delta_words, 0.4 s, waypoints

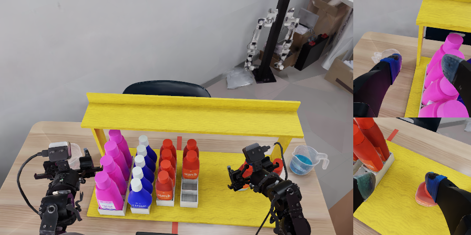R 187 722 433, -36 53 76, 90 0 43, 60. L -284 627 416, -13 31 94, 99 0 14, 48. Camera 940, 0 76 65, 100 0 0

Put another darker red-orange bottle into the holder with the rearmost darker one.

R right 162 down 7 near 14 tipnear 7 cw 2 tipright 3 open 1 L right 0 tipaway 0 open 1
